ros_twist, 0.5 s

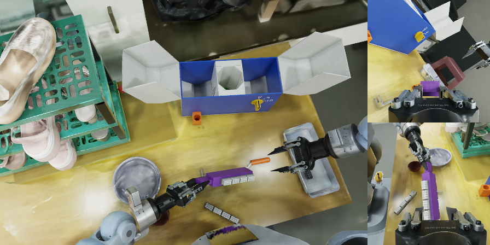R 243 -217 238, 5 69 -72, 99 -12 -5, 46. L 250 -16 157, 24 -93 -26, -55 -36 75, 30. Camera 170 71 1178, 26 -7 -96, -26 -97 0

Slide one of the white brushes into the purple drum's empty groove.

right_twist: {linear: {x: 0.000, y: -0.001, z: -0.001}, angular: {x: 0.00, y: 0.00, z: 0.00}}
right_gripper: {position: 0.046}
left_twist: {linear: {x: -0.006, y: 0.028, z: 0.029}, angular: {x: 0.37, y: -0.60, z: -0.14}}
left_gripper: {position: 0.000}
